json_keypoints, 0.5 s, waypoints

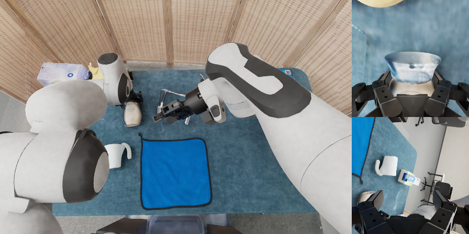R 453 64 291, -34 81 -47, -27 40 88, 80. L 617 260 19, -8 -2 -100, 23 -97 1, 67. Camera 241 -3 866, 36 4 -93, 7 -100 -2
{"right": {"points": [493.5, -33.0, 347.6, 466.3, 44.7, 247.0, 438.8, 84.2, 334.6]}, "left": {"points": [627.2, 263.1, 138.2, 627.5, 217.9, 18.9, 607.4, 302.4, 18.4]}}

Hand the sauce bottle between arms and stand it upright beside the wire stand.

{"right": {"points": [493.4, -32.7, 347.6, 466.3, 45.0, 247.0, 438.8, 84.6, 334.6]}, "left": {"points": [599.7, 251.5, 196.1, 599.7, 218.7, 78.3, 590.3, 264.7, 74.9]}}
